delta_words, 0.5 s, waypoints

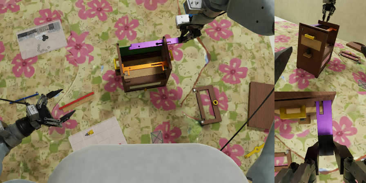R 183 956 473, -26 97 -5, -16 1 99, 24. L -247 909 210, 83 3 56, 56 -19 -81, 100. Camera 1200, 0 97 26, 100 0 0

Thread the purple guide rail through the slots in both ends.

R left 20 near 3 tipaway 0 close 24 L right 0 tipaway 0 open 1
